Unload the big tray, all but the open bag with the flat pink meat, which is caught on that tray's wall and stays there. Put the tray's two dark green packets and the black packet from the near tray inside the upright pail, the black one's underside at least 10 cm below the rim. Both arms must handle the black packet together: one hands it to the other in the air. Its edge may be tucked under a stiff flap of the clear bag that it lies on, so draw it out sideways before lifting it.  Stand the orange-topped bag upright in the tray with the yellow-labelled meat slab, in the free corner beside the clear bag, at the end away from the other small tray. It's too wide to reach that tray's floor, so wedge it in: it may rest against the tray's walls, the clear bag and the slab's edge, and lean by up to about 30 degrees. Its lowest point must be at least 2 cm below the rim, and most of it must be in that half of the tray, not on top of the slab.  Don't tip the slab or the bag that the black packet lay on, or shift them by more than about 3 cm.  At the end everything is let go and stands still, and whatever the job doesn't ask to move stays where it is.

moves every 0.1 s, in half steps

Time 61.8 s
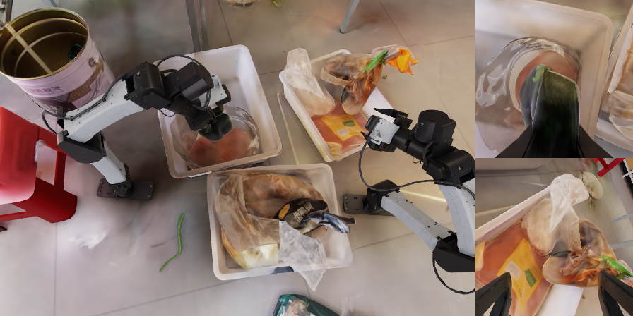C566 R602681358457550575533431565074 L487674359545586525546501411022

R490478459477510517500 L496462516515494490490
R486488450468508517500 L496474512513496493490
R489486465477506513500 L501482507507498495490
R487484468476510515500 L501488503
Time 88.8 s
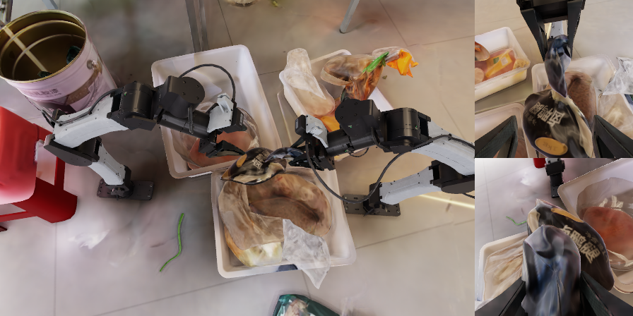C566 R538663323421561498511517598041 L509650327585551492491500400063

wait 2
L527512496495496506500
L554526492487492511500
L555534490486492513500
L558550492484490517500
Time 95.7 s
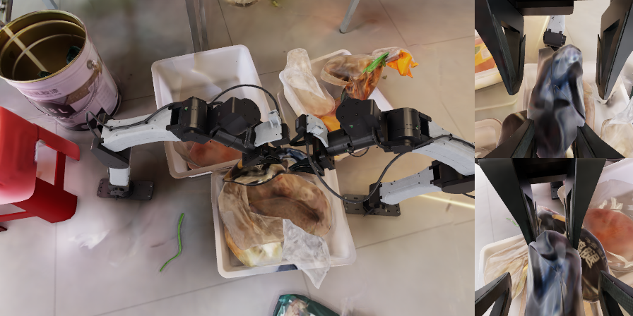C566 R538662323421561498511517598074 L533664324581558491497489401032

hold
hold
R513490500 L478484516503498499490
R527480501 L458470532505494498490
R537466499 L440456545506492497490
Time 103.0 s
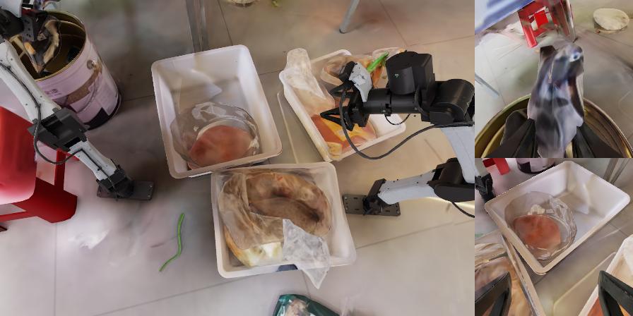C566 R561648353427559535544500590074 L366642426519540590591528469031

L428564530484462458490
L423570530486458454490
L434588526485462456490
L450596517483470459490
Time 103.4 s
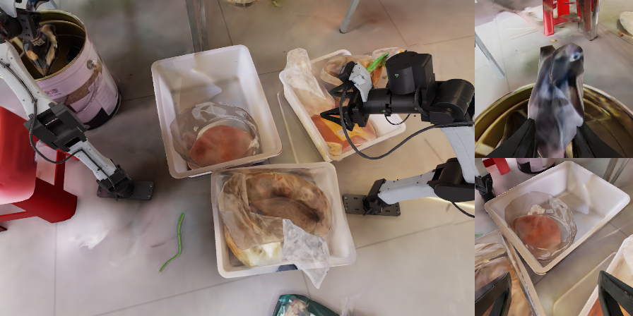C566 R561648353427559535544500590074 L355651432508542590598513486031

L471578503485478468490
L487556495491488477490
L497542492496494486490
L504538488497498489490
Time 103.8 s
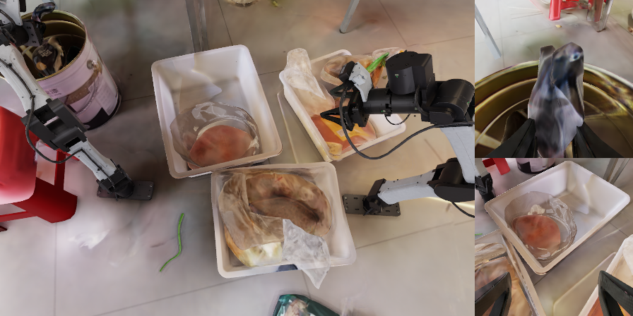C566 R561648353427559535544500590074 L351662434505547588600503492031

L507528486498498490490
L509520487500500491490
L510514485499500493490
L510516485499500493490
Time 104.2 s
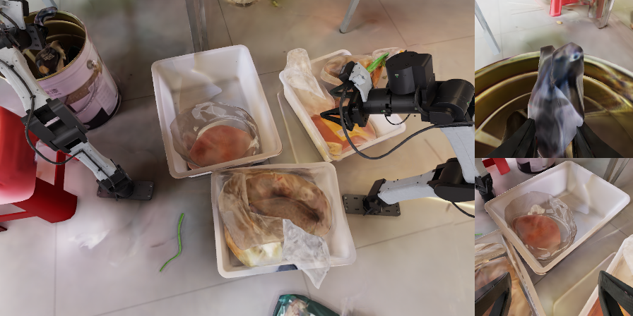C566 R561648353427559535544500590074 L351665434505547588600503493031

L509522487497500492490
L508528489496502491490
L507530490497500489490
L507530490497500489490
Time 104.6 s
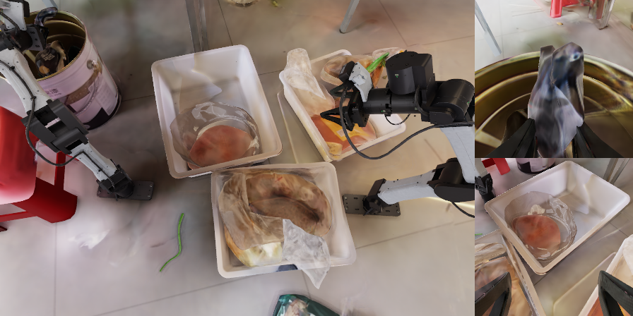C566 R561648353427559535544500590074 L351665434504546588600504493031

L507530490495500488490
L506530492493502487490
L506530492493502487490
L506530492493502487490
L506528492493502487490
L506528492495502488490
L505528494494500490490
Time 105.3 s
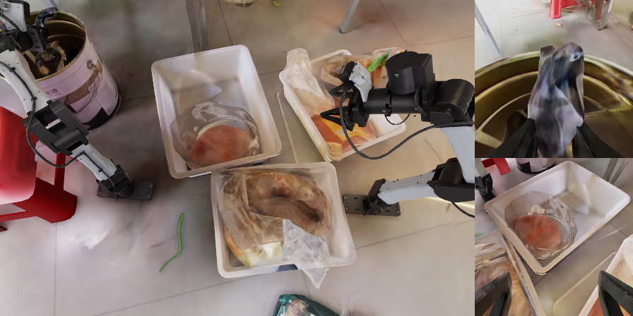C566 R561648353427559535544500590074 L352665433505546589600504492031

L505526496492500489490
L501526498492498489490
L500522500494498490490
L500522500494498490490
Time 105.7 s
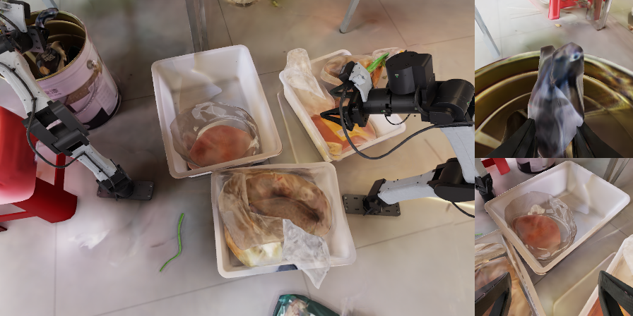C566 R561648353427559535544500590074 L352665433505545589600505492031

L500522500494498490540
L500522500494498490540
L497518501495498493540
L491490509503498506520
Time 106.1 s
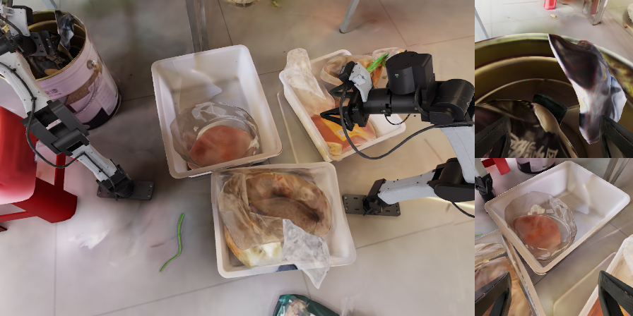C566 R561648353427559535544500590074 L353670431509549586600495493079

L491488509504500509514
L492488507504500509505
L492490507503500508500
L493492505503500508500
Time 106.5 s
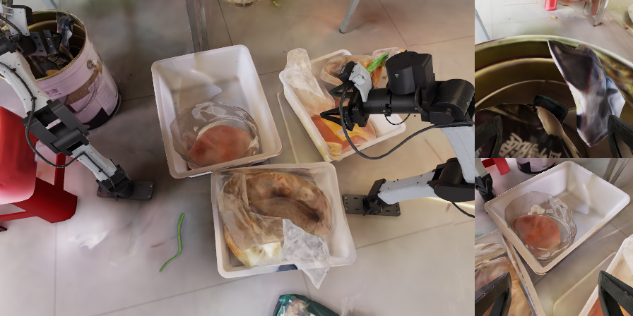C566 R561648353427559535544500590074 L353670432508549587600495493088

L494490503503500508500
L495470479503500506500
L497452458502500505500
L500436432
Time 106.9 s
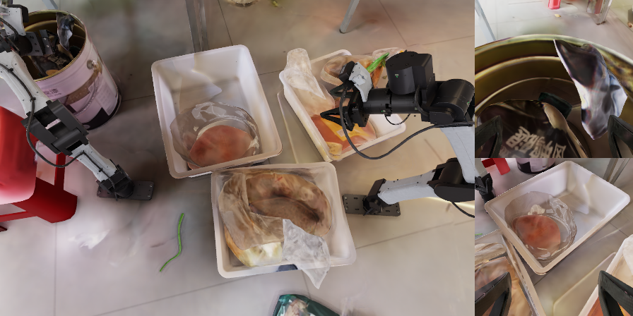C566 R561648353427559535544500590074 L351667429506551586600496495088

L508422421504500505500
L529420423503492506500
L551422425502484505500
L560428430499480506500
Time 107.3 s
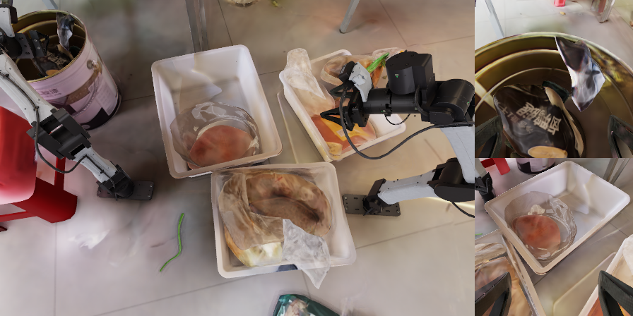C566 R561648353427559535544500590074 L353658417501553585600498501088

L561438431496470503500
L565452437493464501500
L554468445492464498500
L549472442495458497500
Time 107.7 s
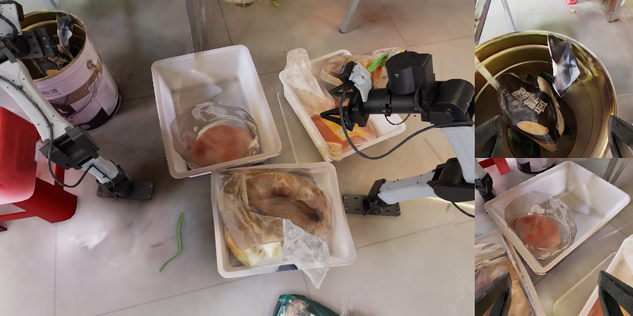C566 R561648353427559535544500590074 L363651409488555583599501514088

L550476436495454497500
L540482442496460495500
L532484440497460496500
L525488448497460496500
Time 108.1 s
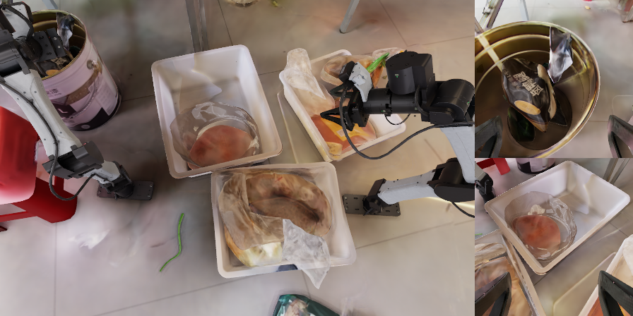C566 R561648353427559535544500590074 L372648402477558578596501528088

L526490450497464496500
L513488457501468498500
L508488459503472499500
L510490460503476499500
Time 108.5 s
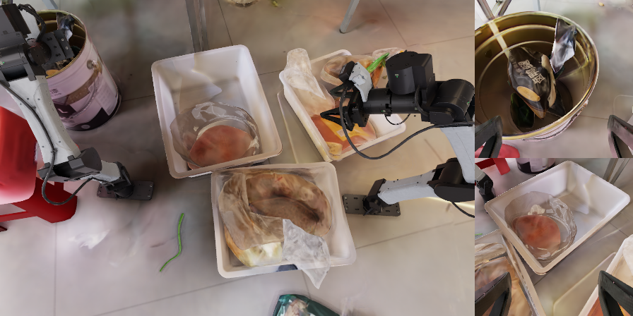C566 R561648353427559535544500590074 L376648397468560574592501539088

L511490463504478497500
L510490464505480498500
L508490468505482498500
L508494468503484499500
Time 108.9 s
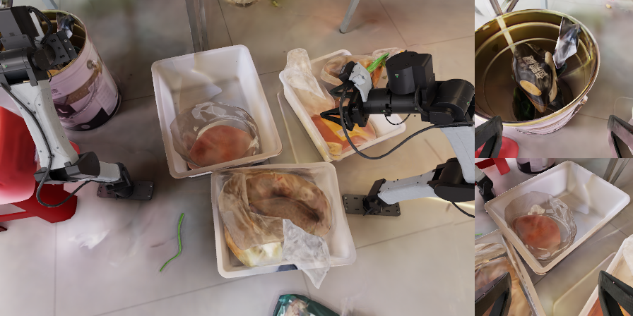C566 R561648353427559535544500590074 L378647395464559572590501544088

L508496468501484498500
L506494471503486499500
L501492476504488500500
L500494479503490499500
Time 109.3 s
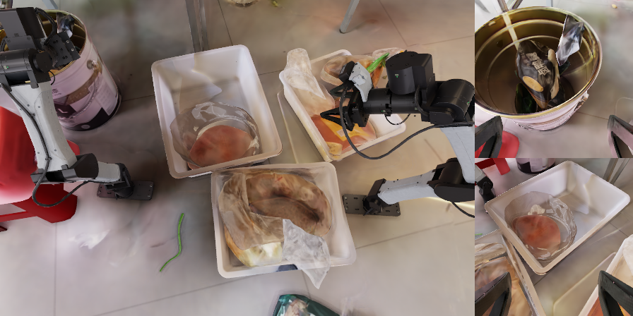C566 R561648353427559535544500590074 L379646393460559570588502548088

L500496482503494499500
L501496485
L502498488
L502498488
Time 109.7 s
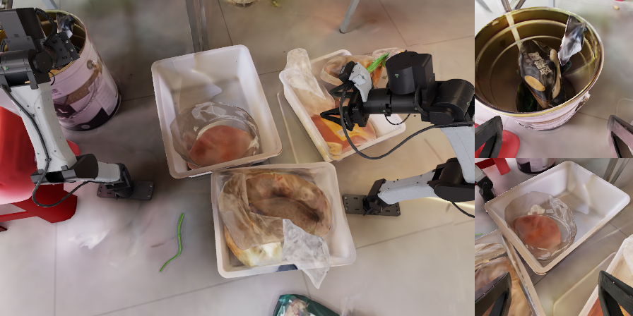C566 R561648353427559535544500590074 L379646392459559570587501549088

L502500488
L500502491
L500506496
L500508500
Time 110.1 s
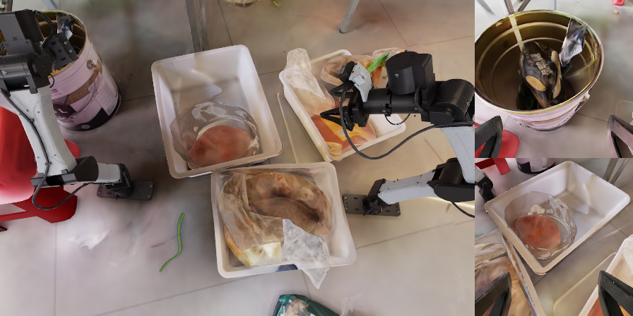C566 R561648353427559535544500590074 L379645390459557571587500550088

L501508503
L500508504
L500506504
L500506504
L500506504
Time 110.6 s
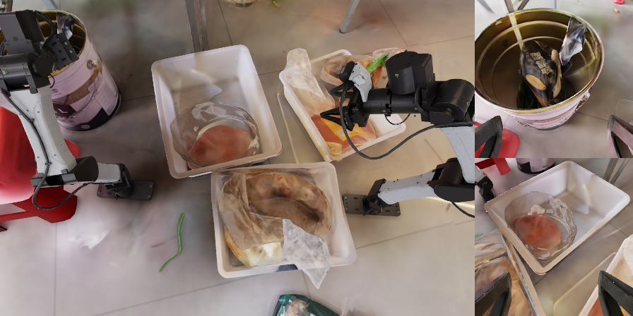C566 R561648353427559535544500590074 L379645390459558571587500550088

L500506504
L501504503
hold
hold
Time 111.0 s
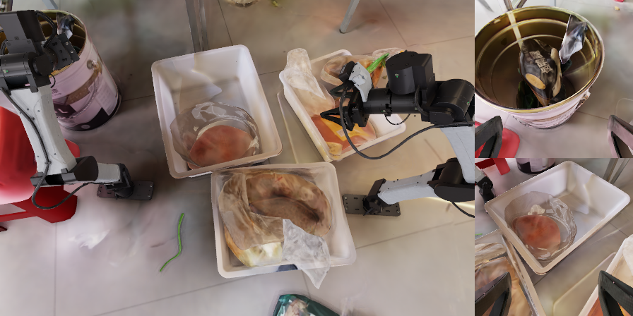C566 R561648353427559535544500590074 L379646391459559570587501550088

hold
hold
hold
hold
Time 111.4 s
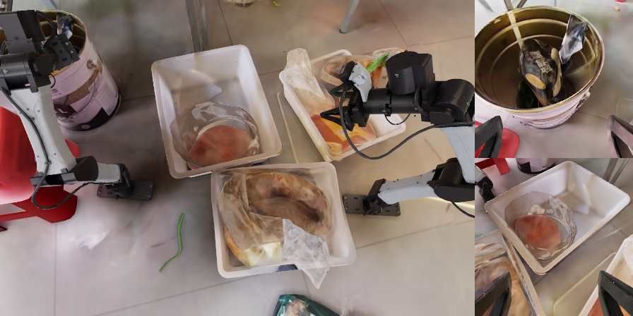C566 R561648353427559535544500590074 L379646391459559570587501550088

hold
hold
hold
hold
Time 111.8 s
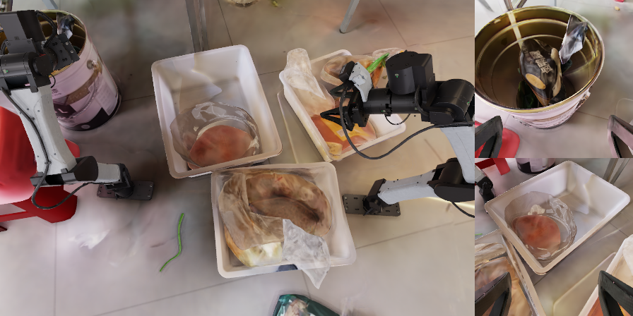C566 R561648353427559535544500590074 L379646391459559570587501550088

hold
hold
hold
hold
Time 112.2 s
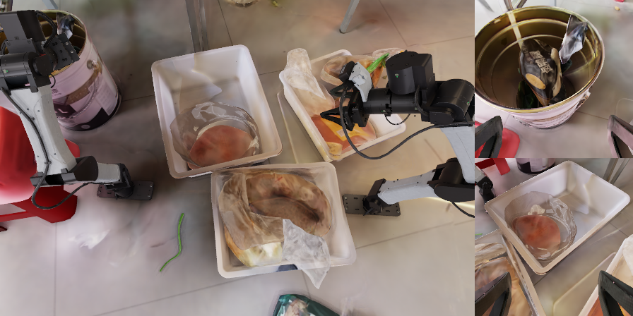C566 R561648353427559535544500590074 L379646391459559570587501550088

done
